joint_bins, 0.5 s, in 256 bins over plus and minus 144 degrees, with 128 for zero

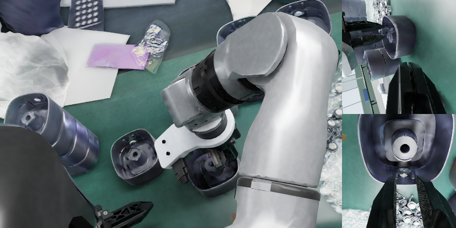R joints -109 -44 112 -19 60 49 27, 228 -86 50, -1 -1 -100, 97 23 -1, 20. L joints 16 59 -15 -38 56 -25 -14, 157 48 66, 42 -78 -47, -22 41 -89, 0. Camera -48 -193 702, 47 25 -84, -9 -94 -33

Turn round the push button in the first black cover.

128 128 128 129 127 127 129 107 128 128 128 128 128 128 128 0
